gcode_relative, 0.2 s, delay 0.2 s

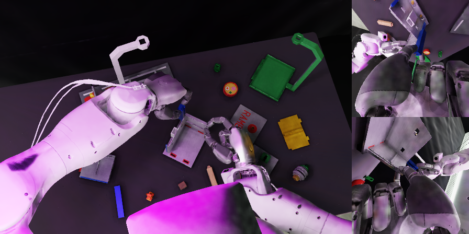R 418 -110 93, 68 66 -32, -70 72 2, 4, tips -43 -88 194, -42 -98 194, -28 -77 98, -6 -78 91, 12 -85 82. L 469 -46 153, -12 -24 -96, 81 -59 5, 16, tips -44 85 193, -44 109 193, -26 79 99, -6 81 93, 13 87 83. Camera 172 34 1059, 29 -6 -96, -21 -98 0

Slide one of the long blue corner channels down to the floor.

T1 G91 G1 X0.0 Y0.0 Z0.0 A0.0 B0.0 C0.0 S0.0
T2 G91 G1 X0.4 Y-0.4 Z-19.2 A0.0 B0.0 C0.0 S0.0
